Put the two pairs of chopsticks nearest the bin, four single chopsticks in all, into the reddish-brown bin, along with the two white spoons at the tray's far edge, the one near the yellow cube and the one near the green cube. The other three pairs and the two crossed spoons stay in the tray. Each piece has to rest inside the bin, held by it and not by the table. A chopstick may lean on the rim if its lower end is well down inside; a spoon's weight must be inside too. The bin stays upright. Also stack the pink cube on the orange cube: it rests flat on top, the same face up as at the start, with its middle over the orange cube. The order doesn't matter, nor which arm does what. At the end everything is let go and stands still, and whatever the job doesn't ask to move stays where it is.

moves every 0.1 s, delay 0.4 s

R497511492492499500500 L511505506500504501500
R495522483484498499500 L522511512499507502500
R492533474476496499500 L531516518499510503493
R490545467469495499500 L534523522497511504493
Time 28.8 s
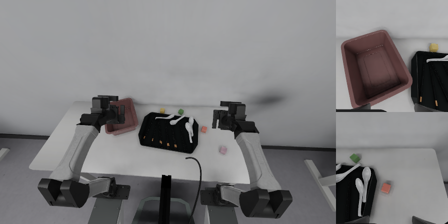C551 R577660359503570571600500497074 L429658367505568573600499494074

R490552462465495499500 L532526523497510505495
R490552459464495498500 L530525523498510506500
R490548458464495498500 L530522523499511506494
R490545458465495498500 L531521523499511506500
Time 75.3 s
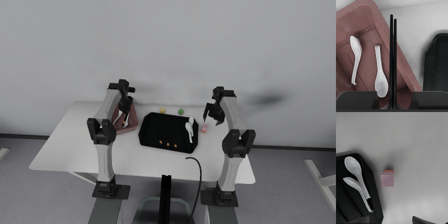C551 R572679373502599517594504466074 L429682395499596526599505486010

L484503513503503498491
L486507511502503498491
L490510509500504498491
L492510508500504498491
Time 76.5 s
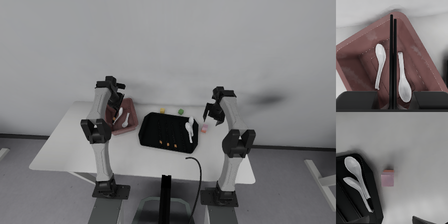C551 R572679373502599517594504466074 L414679400497594533598508485010

L502510501498503497491
L501510501498502497491
L501508501499502498491
L500506500
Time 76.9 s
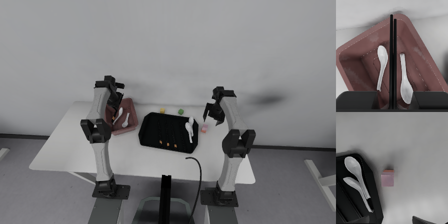C551 R572679373502599517594504466074 L412679401497594534598508485010

L500504500
L500504500
L500501502
L499499503
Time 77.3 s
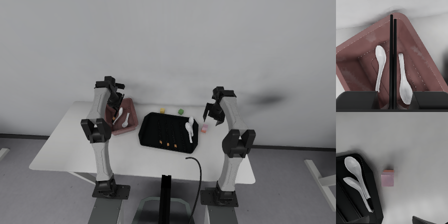C551 R572679373502599517594504466074 L413680402500594533598506483010

L499498503
L499498502
L500498501
L500496501
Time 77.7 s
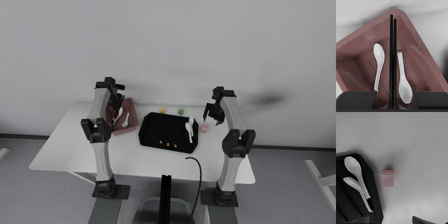C551 R572679373502599517594504466074 L413682401501595531598505482010

L500496500
L500496500
L500496500
L500496500
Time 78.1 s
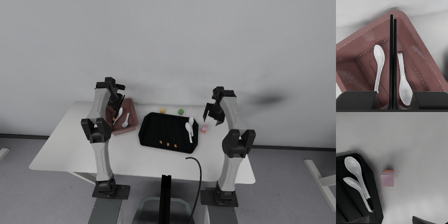C551 R572679373502599517594504466074 L413682402501595532598505482010

L500496500
L500496500
L500496500
L500496500
L500496500
L498509500498500500491
L496521501495500499491
L495534501492500499491
L493547501490500499491
L493557501488500498491
L494560502488501498491
L495562501488501498491
L496562500489501498491
L498559499490501498491
